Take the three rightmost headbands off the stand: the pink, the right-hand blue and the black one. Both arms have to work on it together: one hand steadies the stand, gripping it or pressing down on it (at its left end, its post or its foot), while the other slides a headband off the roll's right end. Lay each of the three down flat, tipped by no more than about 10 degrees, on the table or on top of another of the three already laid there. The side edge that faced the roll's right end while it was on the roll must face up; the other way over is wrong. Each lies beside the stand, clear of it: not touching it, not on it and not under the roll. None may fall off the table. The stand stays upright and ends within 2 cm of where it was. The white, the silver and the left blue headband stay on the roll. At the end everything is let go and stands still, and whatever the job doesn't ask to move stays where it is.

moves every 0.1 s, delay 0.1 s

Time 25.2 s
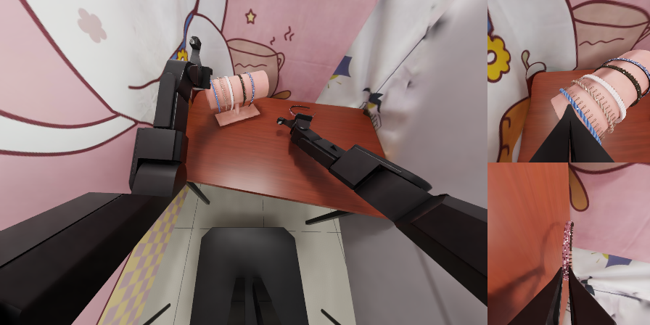C560 R572621386533531589511405529009e596577282 L463580394519556580597501476000e437583285

R500499500500500500540 L496524493494499500500
R499499500500500500540 L497523493495500500500
R500499500500500500529 L497523493495500501500
R500499500500500500515 L496523493495499500500
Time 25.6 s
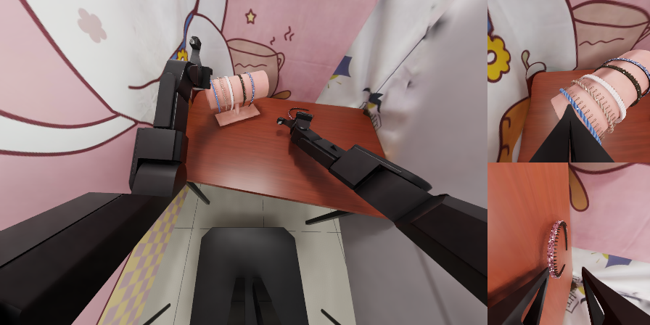C560 R572621386533531589511405529055e596577282 L463580394519556580597501476000e437583285

R500500500500500500506 L497522493495500500500
L497522493495500500500
L496522493495499500500
L496521493495499500500
R496498490497500501500 L497521493495500501500
R493498480494500502500 L497521493495500501500
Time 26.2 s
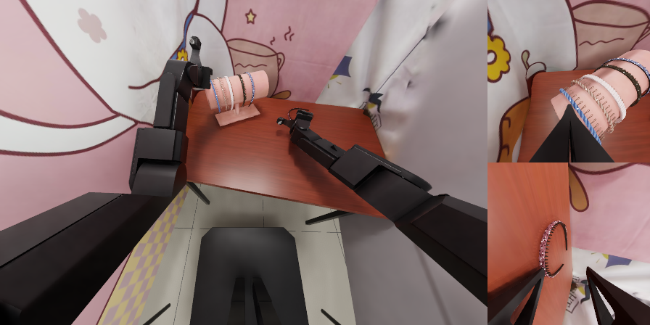C560 R571621385535533588511406531065e597578281 L463580394519557580597501476000e437583285

R488481475494499509495 L497521493495500500500
R496465476495501512495 L497520493495500500500
R493446487500502516490 L496520493495499500500
R484442495501503520493 L496520493495499500500
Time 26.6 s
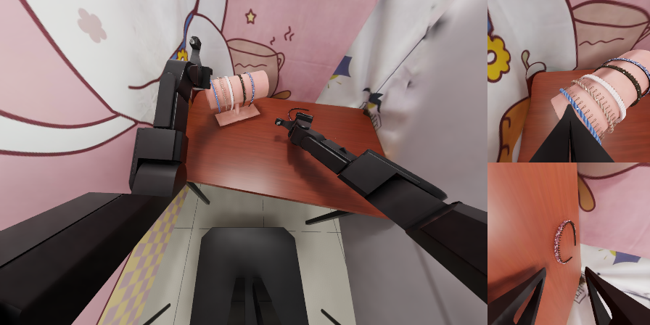C560 R566614375529548583527413541057e601578277 L463580394519557580597501476000e437583285

R472450502501503522494 L497520493495500501500
R465459508500504522500 L497520493495500501500
R459464512500504522495 L497519493495500500500
R455463512501503523500 L497519493495500500500
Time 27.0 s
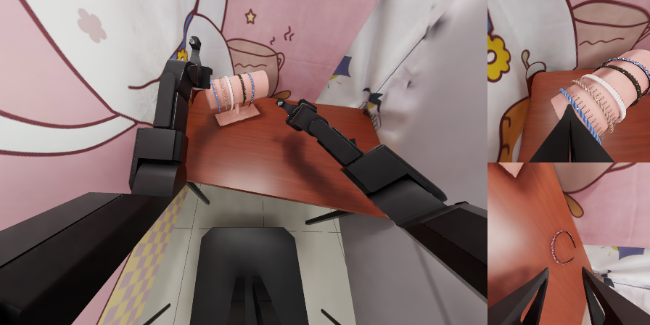C560 R557603374521557579551425541051e600578278 L463580394519557580597501476000e437583285

R462465510499504523495 L497519494495500500500
R465466511499504522500 L497519494495500500500
R463465512500505522495 L497519494495500500500
R463467511499505523500e464504512 L497518494495500500500
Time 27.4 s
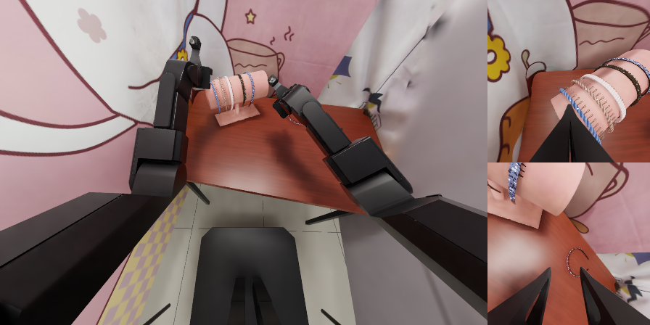C560 R540592377505564577575446539044e588581283 L463580394519557580597501476000e437583285

R462469510498504523495 L497518494495500500500
R464471510498505523500 L497518494495500500500
R465472513498505522500 L497517494496500500500
R464474513497505522500 L497517494496500500500
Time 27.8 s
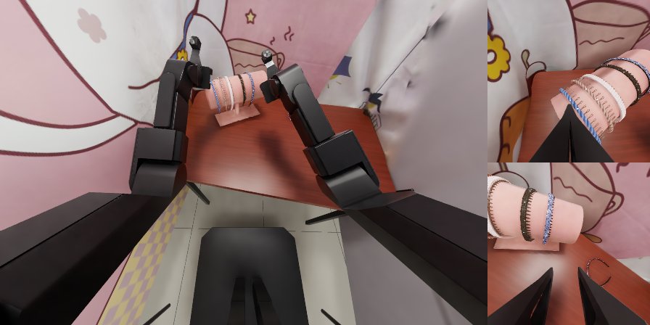C560 R523581380489565575590475535039e573582287 L463580394519557580597501476000e437583285

R471492519498504517500 L497517494495500500500
R479508524498502512500 L497517494495500500500
R492520520496502507500 L497517494496500500500
R498516516497503504500 L497516495496500500500
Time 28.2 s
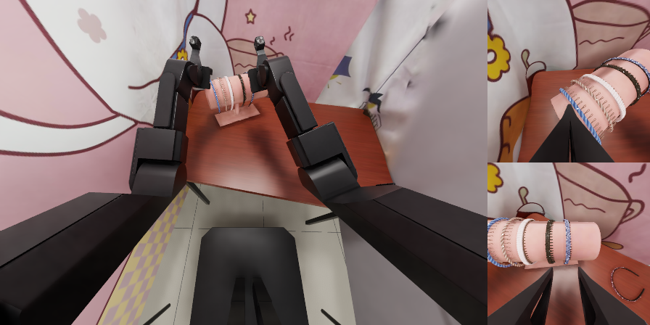C560 R511579386477563574594496533039e562581291 L463580394519557580597501476000e437583285

R499505509498502502500e502492507 L497517494496500500500
R499498505e504492507 L497517494496499500500
R503494505 L497517494496500500500
R506496504 L497517494496500500500
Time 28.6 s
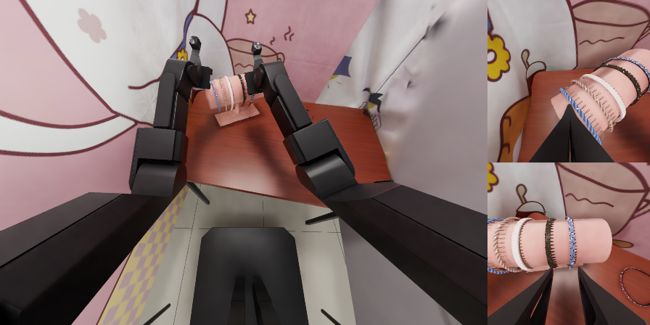C560 R508583388476564573595500532039e560580292 L463580394519557580597501476000e437583285

R507497504 L497517495496500500500
R506497504 L497517495496500500500
R506497503 L497517495496500500500
R506499502 L497517494496500500500
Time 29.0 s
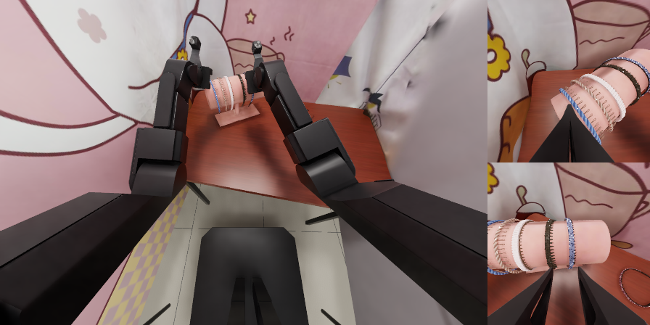C560 R509582389476564573595500531039e560579292 L463580394519557580597501476000e437583285

R504500501 L497517494496500500500
L497517495496500500500
L497517495496500500500
L497518494496500500500
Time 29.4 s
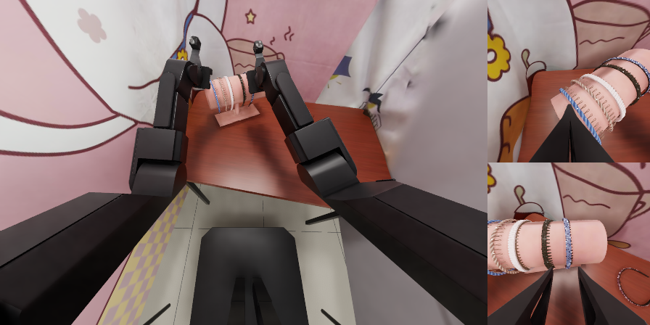C560 R510582389476564573595500531039e561579293 L463580394519557580597501476000e437583285

R500499503 L497518494496500500500
R501499506 L497518494496500500500
R501498508 L497518494496500500500
R501499506 L497518494496500500500
R499501504 L497518495496500500500
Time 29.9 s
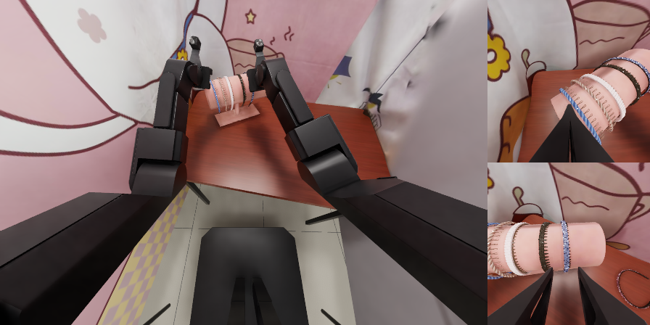C560 R510582391477564573595500530039e561577294 L463580394519557580597501476000e437583285

R498504504e505494504 L497518495496500500500
R497504504e505493505 L497518494496500500500
R501503505 L497518494496500500500
R500505505 L497519494496500500500
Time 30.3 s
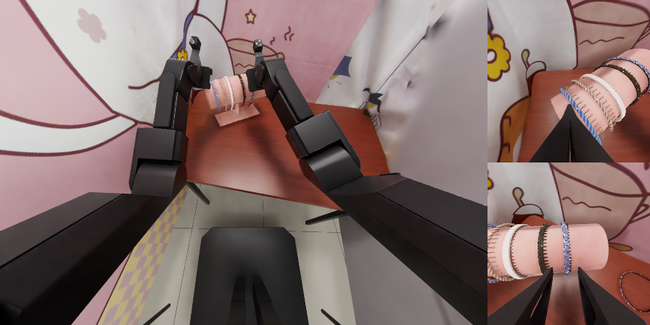C560 R510583393476563573595500531039e562575295 L463580394519557580597501476000e437583285

R497507505 L497519494496500500500
R496506504 L497519494496500500500
R494504503 L497519495496500500500
R494502502e502493504 L497519494496500500500
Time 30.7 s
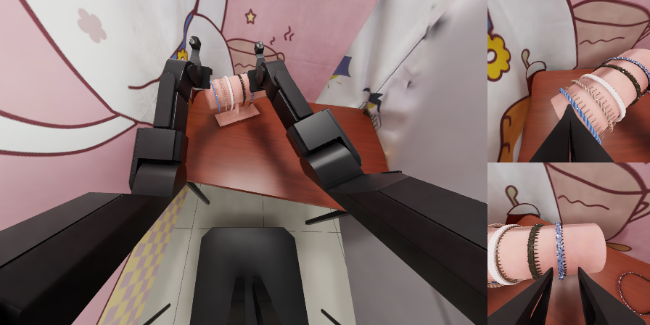C560 R511585396478564574596500529039e562574296 L463580394519557580597501476000e437583285

R494502502e503493505 L497520494496500500500
R497501503 L497520494496500500500
R502503503 L497520494496500500500
R501504501 L497521494496500500500
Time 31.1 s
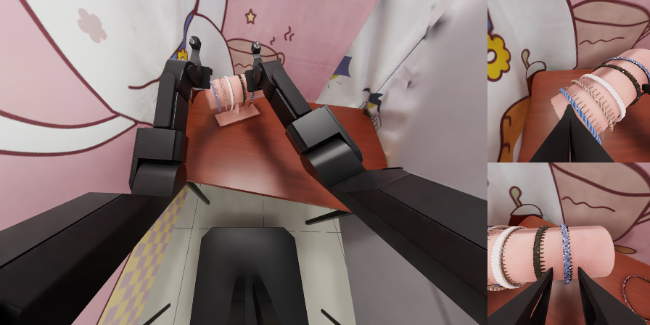C560 R508585397476563573595500531039e562572298 L463580394519557580597501476000e437583285

R500504501 L497521494496500500500
R500504501 L496521494495499500500
R500500500500500500500 L496521494495499500500
R500500500 L497520494495500500500
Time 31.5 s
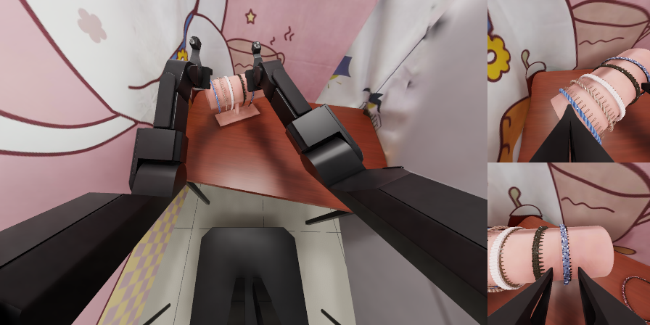C560 R508585397476563574595500531039e562572298 L463580394519557580597501476000e437583285

L497520494495500500500
L496520494495499500500
R500500500500500500462 L497520494495499500500
R500500500500500500462 L497519494495500500500
R500500500500500500478 L497519494495500500500
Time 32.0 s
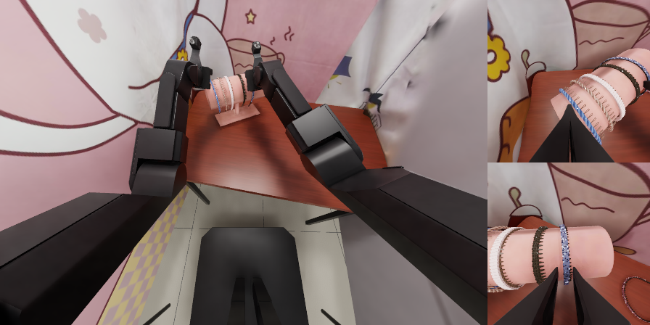C560 R508585397476563574595500531016e562572298 L463580394519557580597501476000e437583285

R500500500500500500492 L497518495496499500500
R500500500500500500493 L497517495495499500500
R500500500500500500492 L497517494495500500500
L497516494496500500500
L497515495496499500500
L497515495496499500500
L498515495496500500500
L498514495496500500500
L497514495496500500500
L498514495496500500500
L497513495496500500500
R511498502 L497513495496500500500
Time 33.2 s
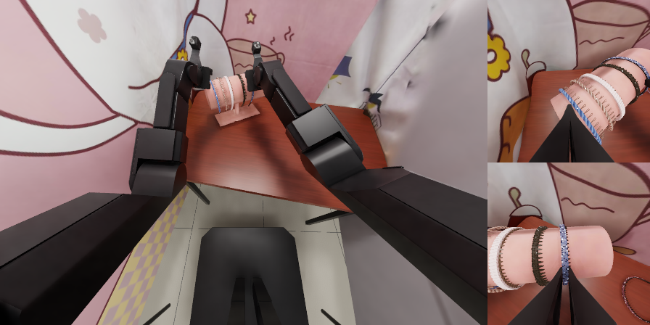C560 R508585397476563574595500531009e562572298 L463580394519557580597501476000e437583285

R521497504 L498512495496499500500
R540496510 L497512495496499500500
R551496514 L498512496497500500500
R560496517 L498511496497500500500
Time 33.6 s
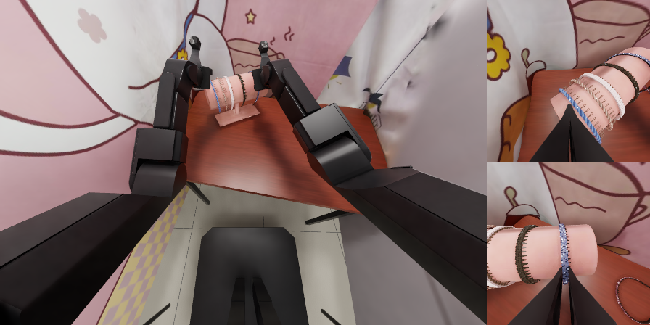C560 R520585400475563573595501532009e570570298 L463580393519558579597501476000e437583285

R562497518500502498492 L498511496497500500500
R556498510503499489492 L498511496497500500500
R549498501505497481492 L498511496497500500500
R536499493506494478492 L498511496497500500500
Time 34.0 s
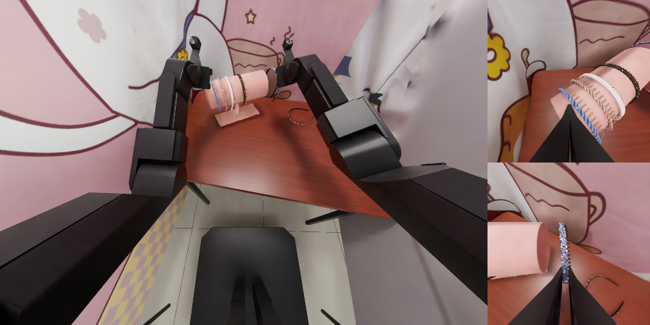C560 R544586404483564575594486533009e582567297 L463580393519558579597501476000e437583285

R526495490508492478492 L498511497497500500500
R509503477508492478492 L498511496497500500500
R497516465507493478492 L498511496497500500500
R483523456506491479492 L498510497497500500500
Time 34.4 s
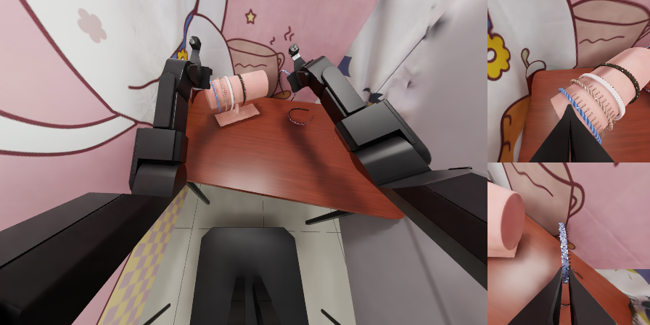C560 R553587398498559581580453536009e593567292 L463580393519558579597501476000e437583285

R480521455506490479492 L498510497497500500500
R483514458508491479492 L498511496497500500500
R485514458507491480492 L498510496497499500500
R484518456506491480492 L498510497497499500500
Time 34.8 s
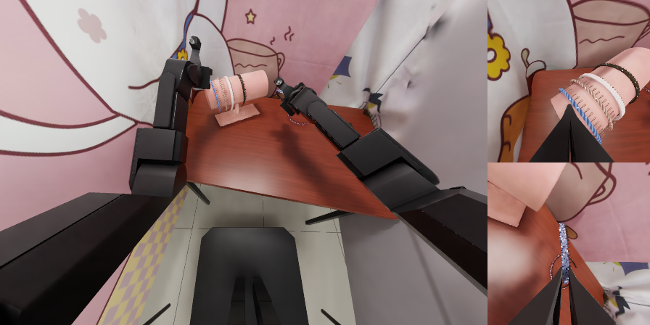C560 R549596382508551586557427538009e599574283 L463580393519558579597501476000e437583285

R484519456506491479492 L498510497
R484520455505491480492 L498510497
R484519456505492480492e505513480 L498510497
R486525459505492481492e502514481 L498510497
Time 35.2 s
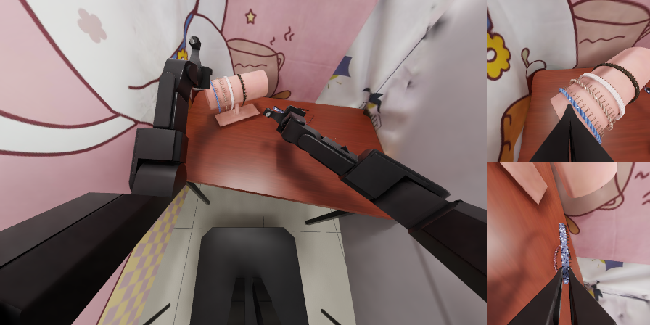C560 R547603368515540590530411534009e602578277 L463580393519558579597501476000e437583285

R485533463504492484492 L498510497
R491533474502495488492 L498511497
R496530485500497493492 L498510497
R498520494500499497492 L498511497
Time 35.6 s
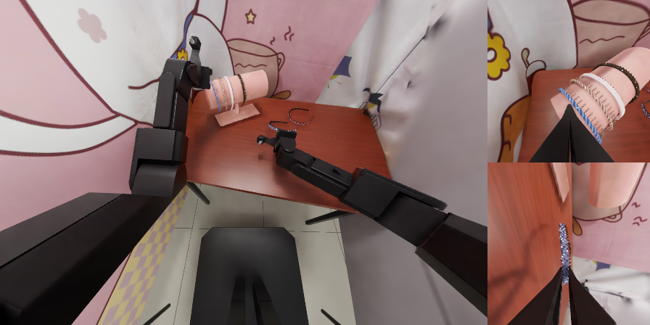C560 R543615356515530594507405530009e602582272 L463580393519558579597501476000e437583285

R497515496 L498511497
R496510496 L498511497
R494510495 L498511497
R493509495 L498511497
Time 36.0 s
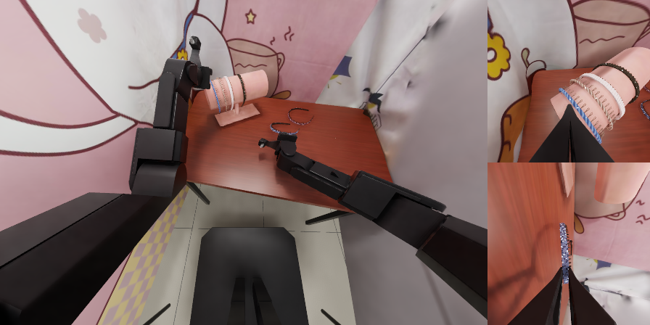C560 R545617357516529594506404529009e602583271 L463580393519558579597501476000e437583285

R493508495 L498511497
R493508494 L498511497
R493507494 L498511497
R492507494 L498511497
R492507494 L498511497
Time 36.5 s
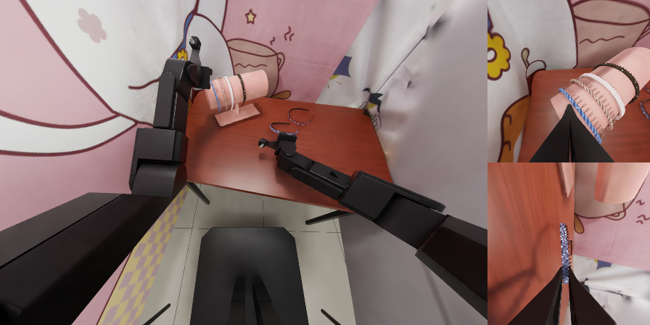C560 R545618357516529594506404529009e602583271 L463580393519558579597501476000e437583285

R493506495 L498511497
R496503497 L498511497
R499500499 L498511497
L499511497
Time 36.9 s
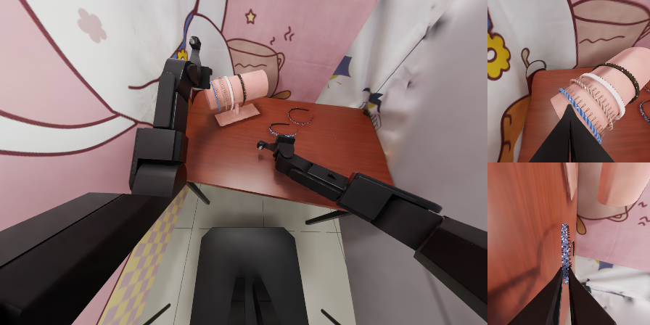C560 R544620355516531594506405530009e601584271 L463580393519558579597501476000e437583285

L498511497
R499500500500500499540 L498511497
R499499500500500499540 L498511497
R499498501501500500540 L498511497
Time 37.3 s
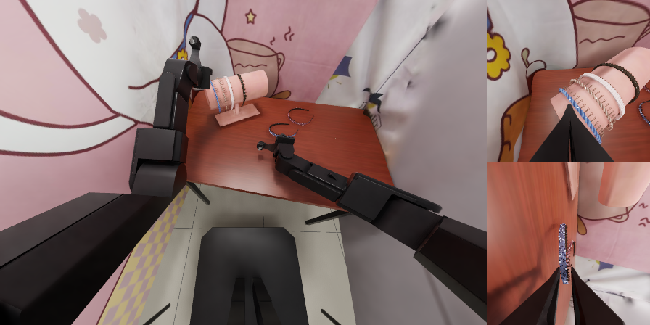C560 R543620355516531594505405531027e601584271 L463580393519558579597501476000e437583285

R501495502501500500535 L498511497
R501496502501500500522 L499511497
R501496502501500501509 L498511497
R501497502 L498511497
